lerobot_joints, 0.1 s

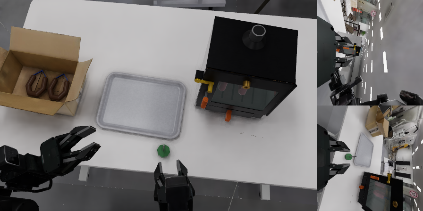R joints 7 -26 57 -112 -26 15 -46, 299 17 103, 82 25 -51, 28 -96 0, 40. L joints 164 131 95 -70 95 -78 -61, 316 209 205, 51 -79 35, -86 -49 14, 37. Camera 153 21 894, 37 6 -93, 17 -99 0
{"right_j1.pos": 7.1, "right_j2.pos": -25.5, "right_j3.pos": 57.4, "right_j4.pos": -111.6, "right_j5.pos": -25.5, "right_j6.pos": 15.5, "right_j7.pos": -45.8, "right_grip.pos": 37, "left_j1.pos": 163.8, "left_j2.pos": 130.7, "left_j3.pos": 94.6, "left_j4.pos": -69.6, "left_j5.pos": 94.8, "left_j6.pos": -77.9, "left_j7.pos": -61.3, "left_grip.pos": 35}

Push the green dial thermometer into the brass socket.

{"right_j1.pos": 6.2, "right_j2.pos": -24.3, "right_j3.pos": 57.6, "right_j4.pos": -109.0, "right_j5.pos": -25.1, "right_j6.pos": 14.6, "right_j7.pos": -45.0, "right_grip.pos": 38, "left_j1.pos": 163.8, "left_j2.pos": 130.7, "left_j3.pos": 94.6, "left_j4.pos": -69.6, "left_j5.pos": 94.8, "left_j6.pos": -77.9, "left_j7.pos": -61.3, "left_grip.pos": 35}
